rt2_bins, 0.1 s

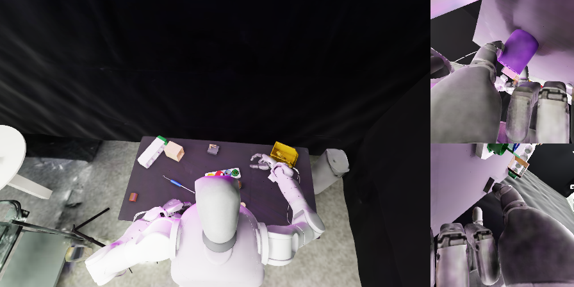R 505 -197 77, 2 82 -57, -96 18 22, 36, tips -46 -73 199, -45 -119 199, -25 -78 97, -4 -80 91, 14 -84 82. L 189 171 35, -15 -69 -71, 98 -21 0, 40, tips -45 78 194, -46 131 195, -22 83 95, -3 85 90, 15 90 78. Camera -93 -1 1357, 50 3 -87, 4 -100 -1

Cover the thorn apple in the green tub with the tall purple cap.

0 128 128 128 128 128 128 152 128 128 128 128 128 128 128 128 128 128 128 128 128 128 128 130 128 139 128 128 128 185 128 128 128 128 128 128 128 128 128 128 128 128 128 128 128
